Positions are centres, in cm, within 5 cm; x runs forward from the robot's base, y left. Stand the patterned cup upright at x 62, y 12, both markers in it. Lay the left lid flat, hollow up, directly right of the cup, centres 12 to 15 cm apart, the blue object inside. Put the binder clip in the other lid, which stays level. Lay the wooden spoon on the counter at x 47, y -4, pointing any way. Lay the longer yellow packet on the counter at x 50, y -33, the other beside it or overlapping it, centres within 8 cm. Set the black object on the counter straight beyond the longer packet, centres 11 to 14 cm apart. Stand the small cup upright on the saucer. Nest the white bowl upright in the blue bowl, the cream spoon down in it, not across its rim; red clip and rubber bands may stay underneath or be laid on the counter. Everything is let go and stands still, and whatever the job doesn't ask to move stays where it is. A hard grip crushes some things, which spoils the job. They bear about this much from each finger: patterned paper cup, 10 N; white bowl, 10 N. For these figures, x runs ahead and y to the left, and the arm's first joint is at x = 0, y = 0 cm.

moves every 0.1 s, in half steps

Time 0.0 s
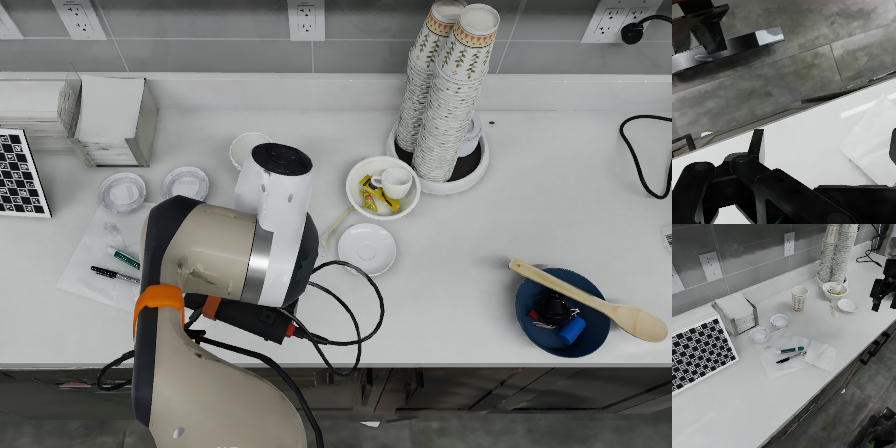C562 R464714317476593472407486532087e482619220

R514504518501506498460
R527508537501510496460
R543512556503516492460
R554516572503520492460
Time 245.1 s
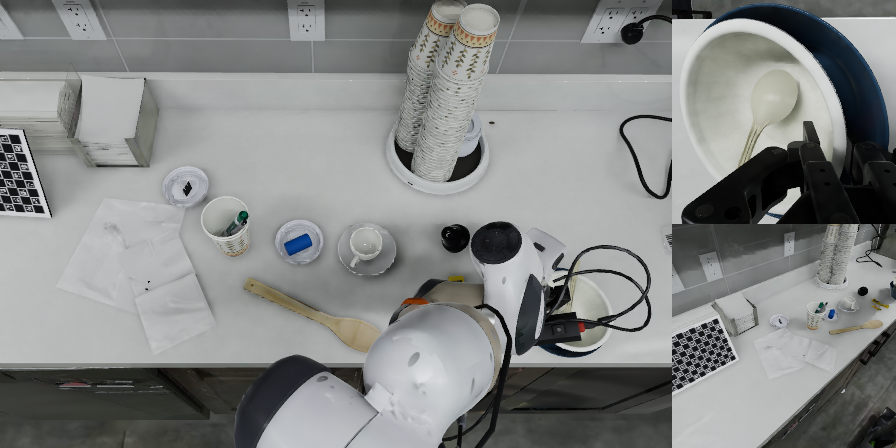C562 R596754337546589501411546500019e503633262

R474450498
R465416497
R458390489
R464384481
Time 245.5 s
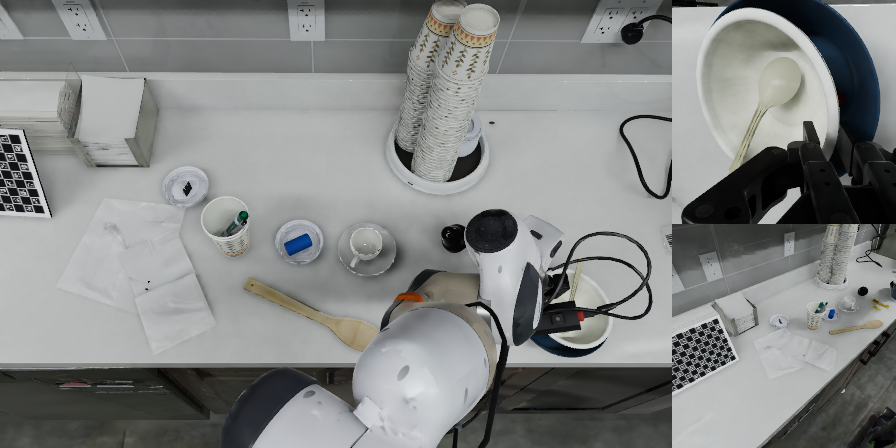C562 R593744340547588503412547499019e501631258

R472390477
R480414473496504502540
R485438474495502504540
R487464478495502504540
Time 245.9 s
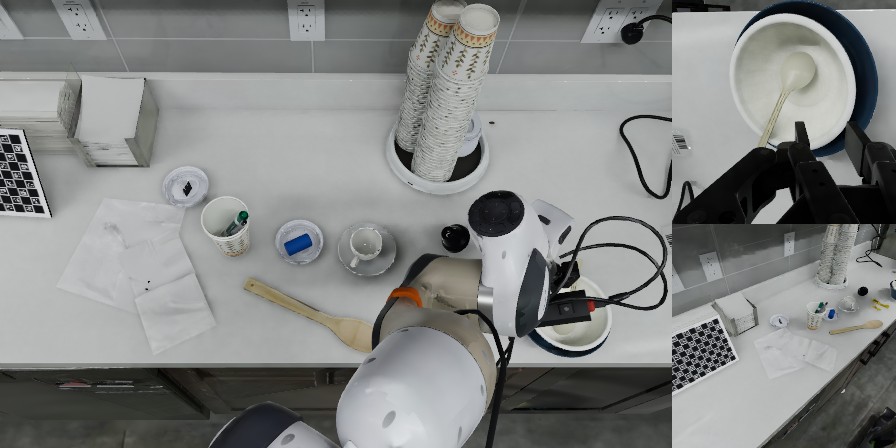C562 R592732339548588503412548500036e498626251

R487482483495502504540
R486492485495502504534
R488496486496502505524
R488496486496504505514
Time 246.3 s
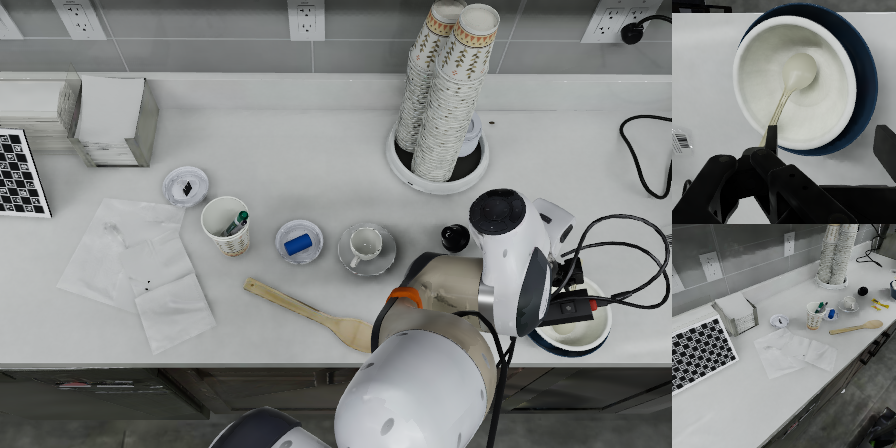C562 R592731338548588502412548499072e498626250

R488496486498504503505
R488496489
R490496493
R492498497
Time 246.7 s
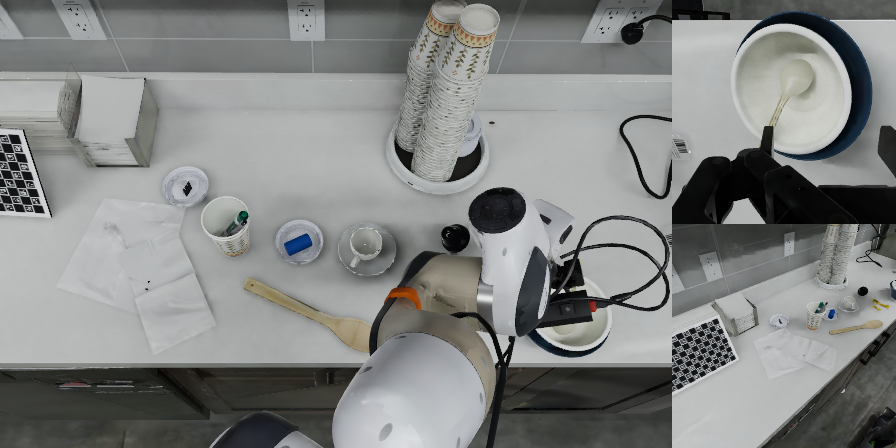C562 R591730337547588501412547499075e497626249

R495500496
R498500499
hold
hold
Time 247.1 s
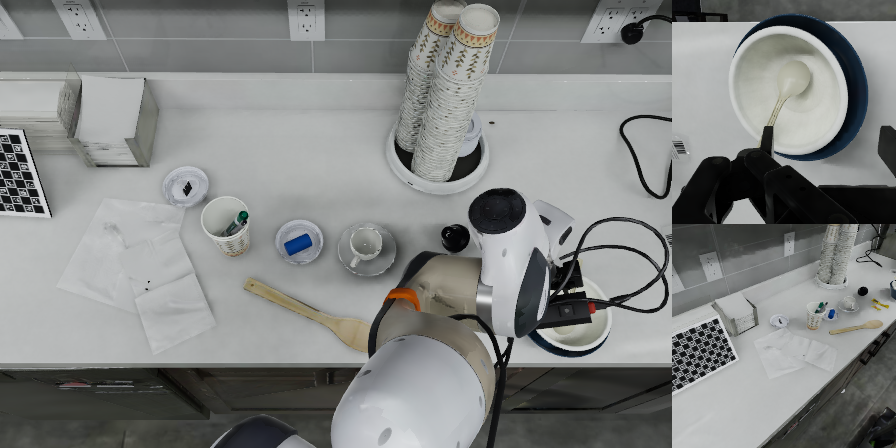C562 R590730337546589501411546500075e497625248

hold
hold
hold
hold
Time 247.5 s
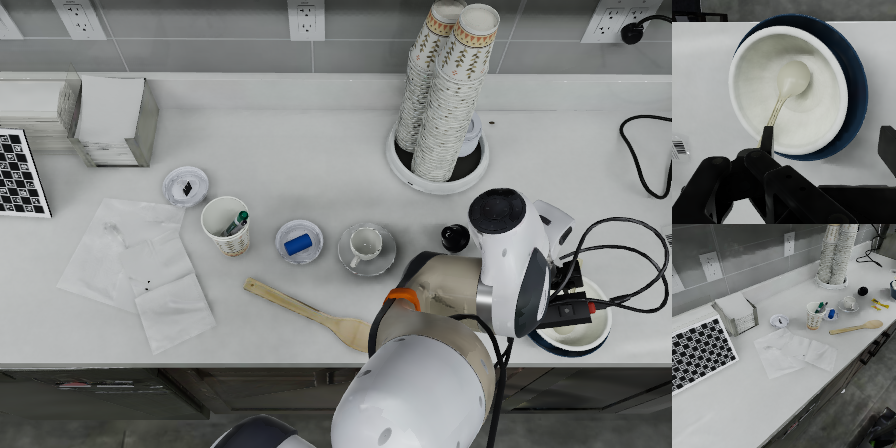C562 R590730337546589501411546500075e497625248

hold
hold
hold
hold
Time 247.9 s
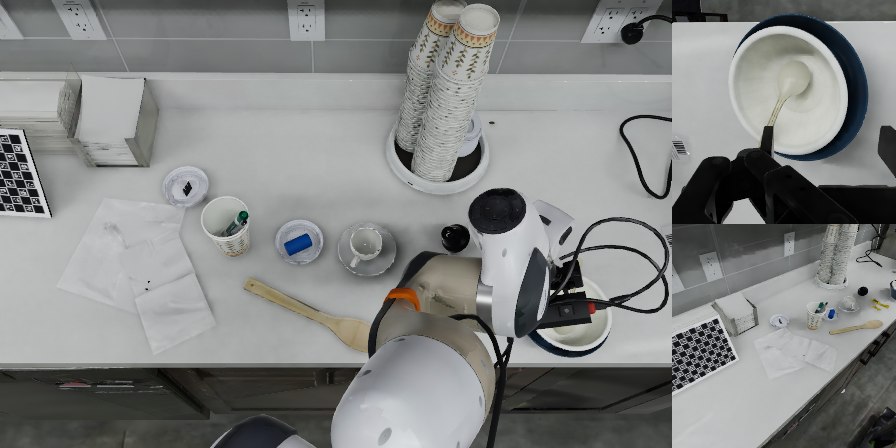C562 R590730337546589501411546500075e497625248

hold
hold
hold
hold
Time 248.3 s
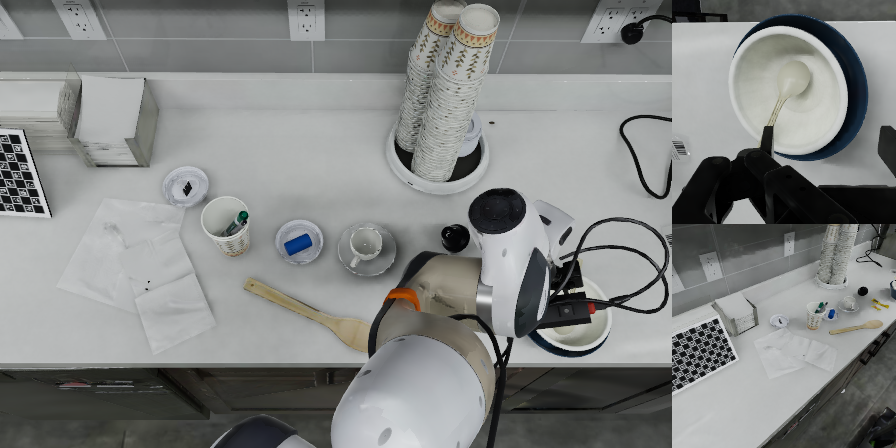C562 R590730337546589501411546500075e497625248

done
